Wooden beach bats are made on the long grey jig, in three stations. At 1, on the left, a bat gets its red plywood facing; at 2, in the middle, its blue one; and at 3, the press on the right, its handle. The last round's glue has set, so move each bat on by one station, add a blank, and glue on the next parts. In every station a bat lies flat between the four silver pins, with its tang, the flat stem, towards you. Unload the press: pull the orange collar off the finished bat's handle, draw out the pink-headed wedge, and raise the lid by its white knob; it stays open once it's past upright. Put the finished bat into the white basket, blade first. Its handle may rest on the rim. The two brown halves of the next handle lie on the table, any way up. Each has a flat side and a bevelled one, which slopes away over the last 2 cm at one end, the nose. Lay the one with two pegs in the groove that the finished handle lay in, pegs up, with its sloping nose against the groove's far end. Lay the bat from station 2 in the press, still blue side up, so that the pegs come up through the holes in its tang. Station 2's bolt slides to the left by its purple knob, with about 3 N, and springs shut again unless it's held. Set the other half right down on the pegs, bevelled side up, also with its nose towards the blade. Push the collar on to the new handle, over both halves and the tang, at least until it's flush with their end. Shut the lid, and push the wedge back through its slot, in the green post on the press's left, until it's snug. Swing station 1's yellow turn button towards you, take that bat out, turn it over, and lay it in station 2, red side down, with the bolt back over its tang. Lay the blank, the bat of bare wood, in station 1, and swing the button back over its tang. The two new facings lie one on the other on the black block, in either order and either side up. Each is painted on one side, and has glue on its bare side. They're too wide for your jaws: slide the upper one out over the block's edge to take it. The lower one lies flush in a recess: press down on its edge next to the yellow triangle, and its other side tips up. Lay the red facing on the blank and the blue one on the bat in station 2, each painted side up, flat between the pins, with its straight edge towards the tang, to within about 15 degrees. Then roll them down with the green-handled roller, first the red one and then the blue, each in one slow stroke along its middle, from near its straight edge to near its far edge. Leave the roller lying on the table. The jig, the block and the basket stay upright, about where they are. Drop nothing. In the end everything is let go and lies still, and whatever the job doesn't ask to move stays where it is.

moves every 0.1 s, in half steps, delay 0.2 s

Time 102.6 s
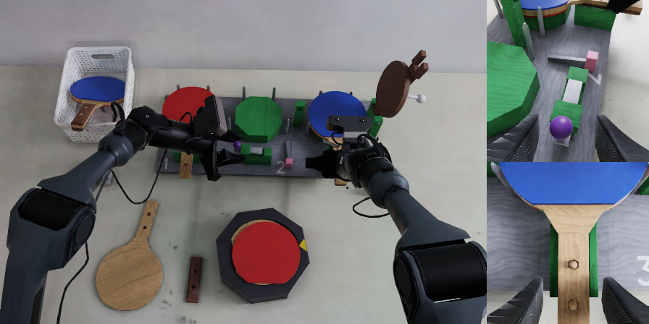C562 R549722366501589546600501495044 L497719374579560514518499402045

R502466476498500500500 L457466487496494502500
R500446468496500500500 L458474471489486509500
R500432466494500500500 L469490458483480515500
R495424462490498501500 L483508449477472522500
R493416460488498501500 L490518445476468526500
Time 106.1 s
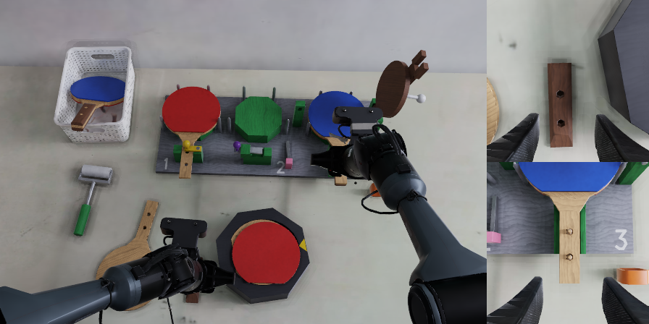C562 R549706358502592539600499495044 L475725308506598521599496490045

L487524485499498510500
L487520489499500508500
L487518493499502508500
L487516493498502506500
L489516493498502506500
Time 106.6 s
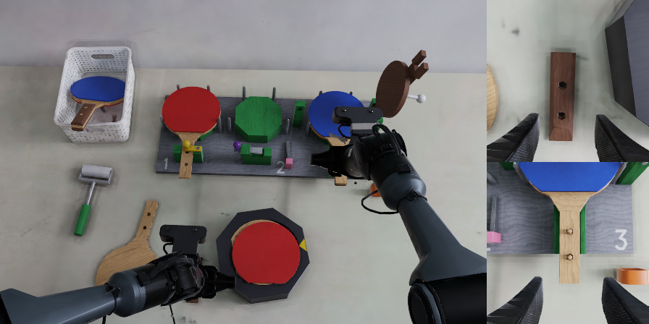C562 R549706358502592539600499495044 L475726306503598521600498494045

L490516495498502506500
L492514497498502506500
L494508498
L498504498
hold
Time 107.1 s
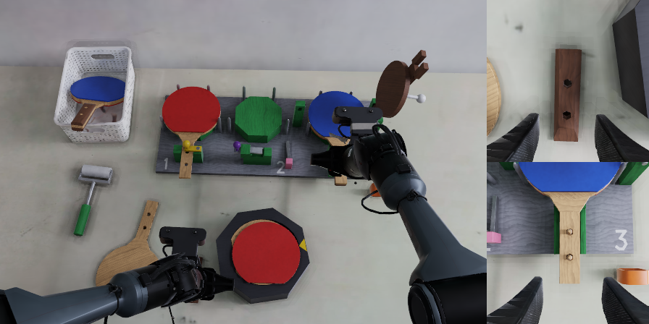C562 R549706358502592539600499495044 L473728306501598520600500494045

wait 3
L500510502
L502520504
L502516504
L504516506500500496500
L507516508
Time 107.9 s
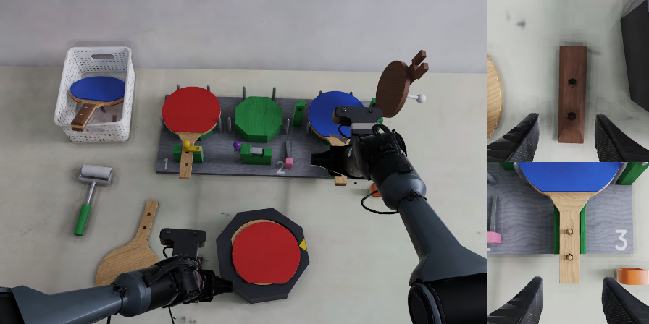C562 R549706358502592539600499495044 L472730305498598519600503493045

L507518508
L506518506500500496500
L504518506
L505516508500498496500
L505514508
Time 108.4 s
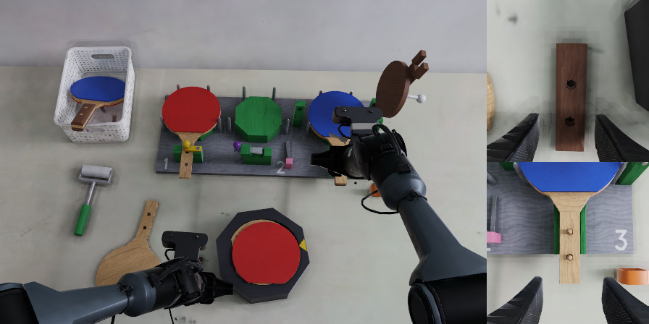C562 R549706358502592539600499495044 L473734305499598519600503492045

L505508508
L505502508
L503500508
L503500508
L502500506
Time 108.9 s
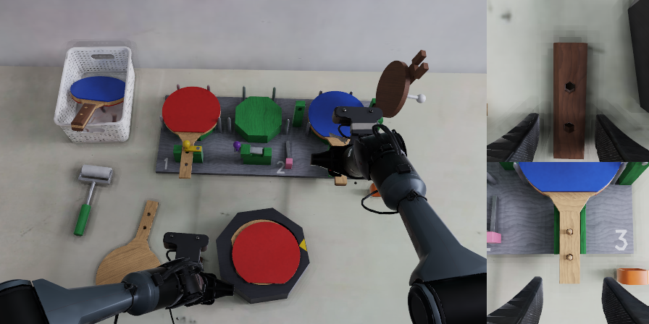C562 R549706358502592539600500495044 L473736305499598518600502492045

L502500502
hold
hold
hold
L500498500500500500460
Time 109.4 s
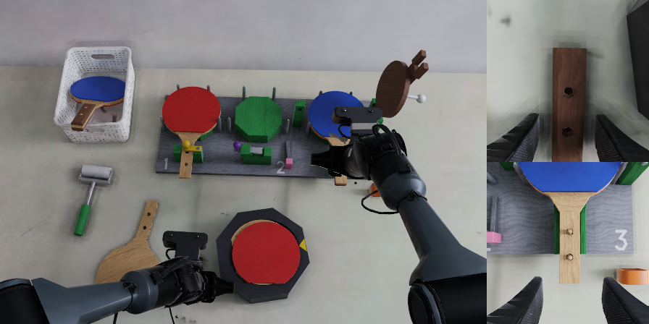C562 R549706358502592539600500495044 L473736306500598519600501493045

L500498500500500500460
L500500500500500500468
L500500500500500500477
L500498500500500500477
L500500500500500500477
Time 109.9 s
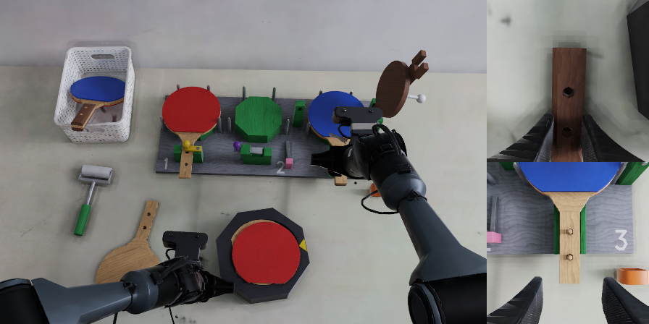C562 R549706358502592539600500495044 L473736306500598519600501493023

L500476502500506500490
L500452502500510500490
L498438504500522502490
L501434508502534502490
L503440510502544502490
L505446510502548502490
L507452510502550502490
L507456510502552502490
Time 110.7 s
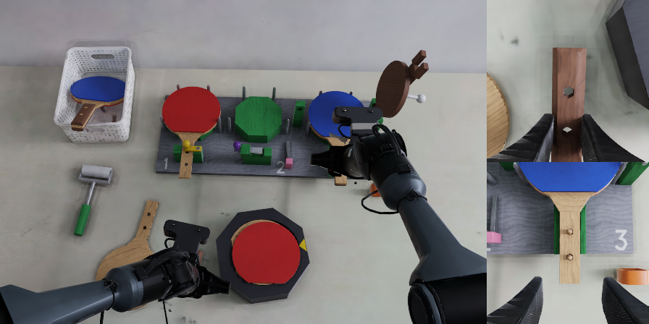C562 R549706358502592539600500495044 L472726307502598519597503475023

L511460509504552502490
L513464509504552500490
L515468511504552500490
L515472511502552500490
R475502484508488501500 L517476511502552502490
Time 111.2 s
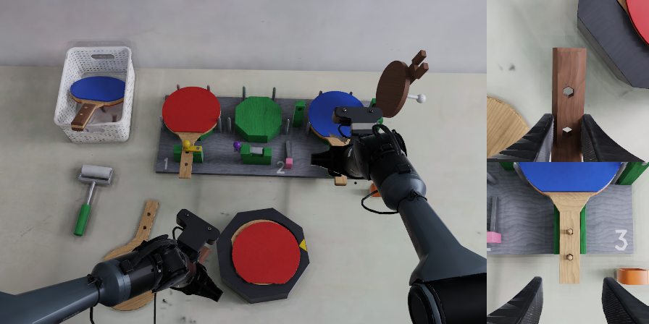C562 R549706358502592539600500495044 L472721309505598519584506446023

R450502467518478505500 L519478511502552500490
R452502471516480503500 L517482509502538500490
R446500470520478505500 L517486509502536500490
R442500466524474504500 L517488509502538500490
R454500471520478503500 L515490507502532500490
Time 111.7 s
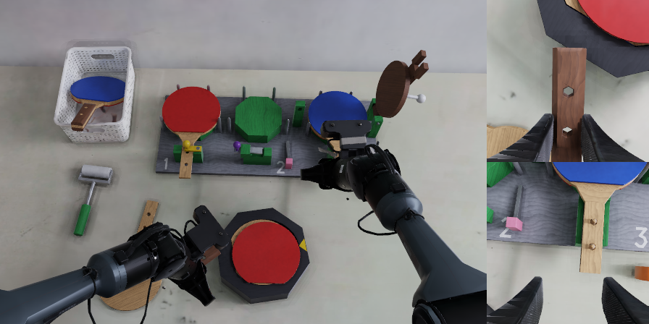C562 R542706353497589545600501504044 L474718311510598517559508420023

R448500469520476505500 L513492507502536500490
R439496464524474504500 L513492509502540502490
R454498473518480505500 L513492509500532500490
R448496467520478505500 L515490509500536500490
R443496464524474504500 L513490507500540500490
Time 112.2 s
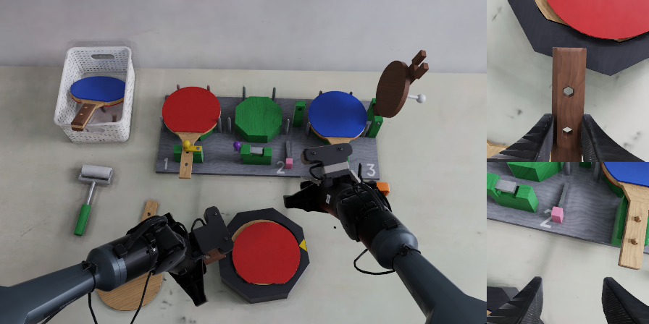C562 R533706346487582555598503519044 L475717312513598515541509409023

R458496471520480503500 L510490505502532500490
R454498465522476505500 L510490505502536502490
R449496459524474506500 L511488507502538502490
R460498467518480505500 L510488505500530500490
R457496459522478505500 L510486505502534500490
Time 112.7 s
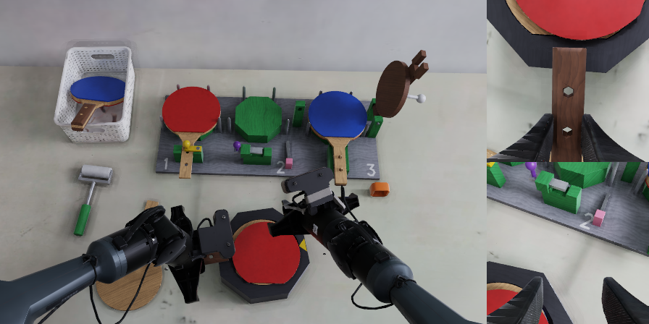C562 R522706338474572564593502536044 L477716314515598513516511402023

R453494451526474506500 L510484505502540500490
R467496462520482505500 L510486505502532500490
R463494458520478507500 L510484505500536500490
R457492451524474506500 L510484505500538500490
R446492439529468508500 L511482507502548500490
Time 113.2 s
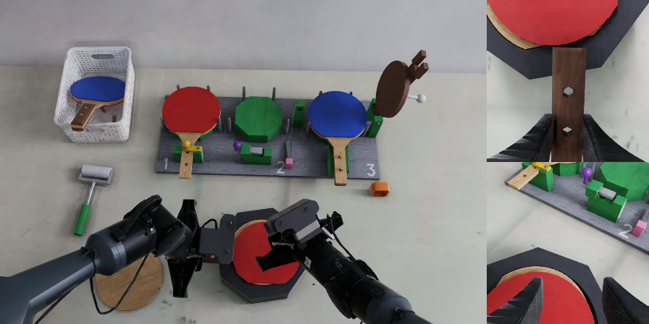C562 R513706329460562568586500551044 L477715315516598511492512401023

R438490436531466508500 L510480505502552500490
R434486444531468508500 L510480505502550498490
R437484454528470506500 L512482503502546498490
R448490467520478505500 L510484503502538498490
R456496475516482503500 L510486501500530498490
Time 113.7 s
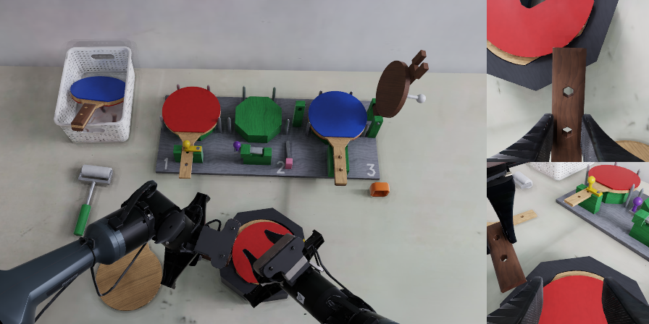C562 R502704317442546567573493568044 L478712317519598507462514408023

R465500482512486501500 L510488501500522498490
R471504486510488499500 L510488501500518498490
R477504487506492500500 L510490499500516498490
R479506489506494500500 L508490499498514498490
R484506493504494500500 L508492499498512498490
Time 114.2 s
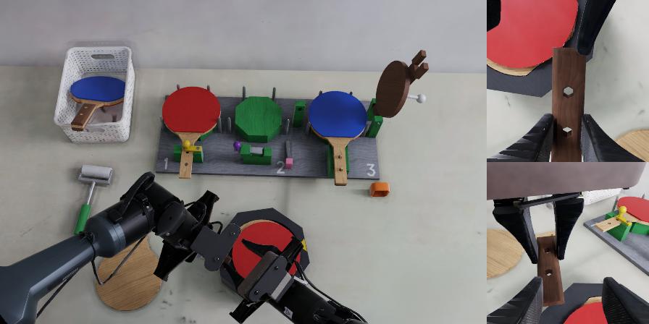C562 R493702312433537564565487575044 L479710318520598505446515417023

R484506495504494500500 L508492499498510498490
R484506493504494498500 L508492499500510498490
R482504493504494498500 L508492499500510498490
R486504495504496498500 L508492499498508498490
R492504501 L508492499
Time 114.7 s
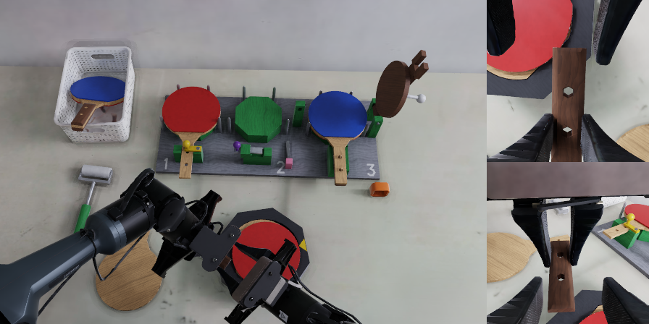C562 R490702310430535563562485577044 L479710318520598504441516421023

R494502504 L506492498
R496504504 L506494498
R496504504 L506494498
R496504504 L506494498
R496502504 L504496500
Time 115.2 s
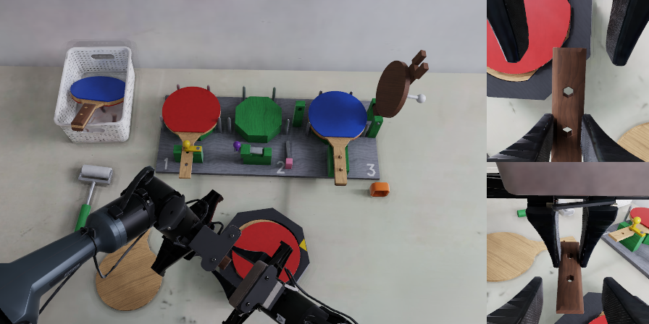C562 R489702309429535562561484578044 L480709318521598503439515422023

hold
hold
hold
hold
hold
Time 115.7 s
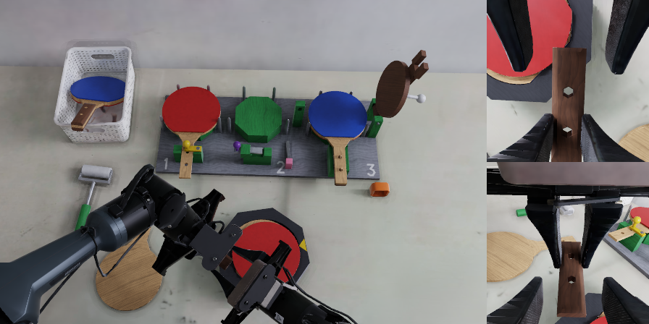C562 R489702310430535562561484578044 L480709318521598502439515422023

R496508504
R494516506
R493518509500500502500
R494512506
R496508506
R496510506
R497514508498502502500
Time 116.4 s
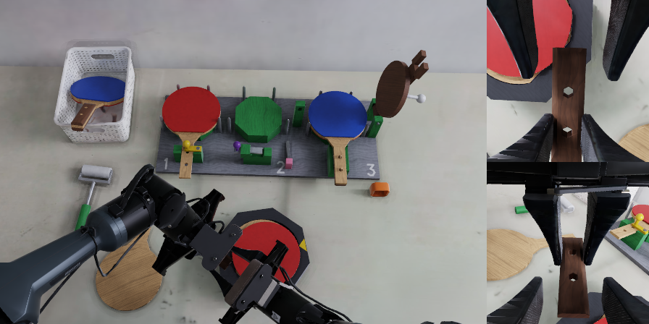C562 R488705311430534562561483578044 L480709318521598502439515422023

R497514508
R498510506
R500504504
hold
hold
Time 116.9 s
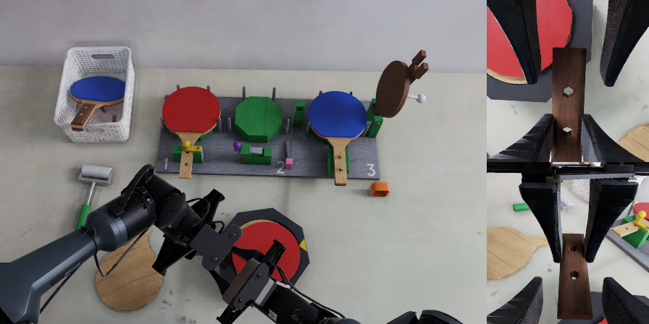C562 R487708312430534562561483578044 L480709318521598502439515422023

hold
R502500502498500502460
R500500500498500502460
R500500500500500502469
R500502500500500500477
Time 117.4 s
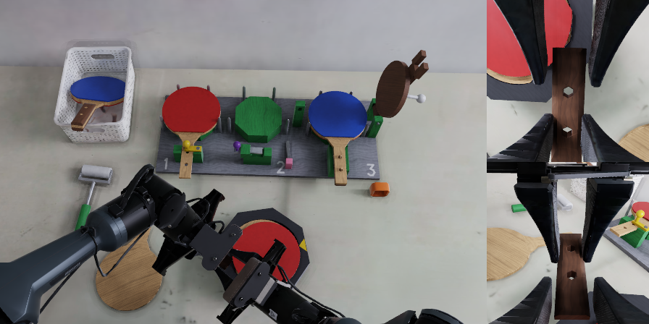C562 R487708313430534563561484577027 L480709318521598502439515422023

R500500498500500500477
R500500498500500500477
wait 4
L500500498500500500523
L500500498500500500523
L500500498500500500519
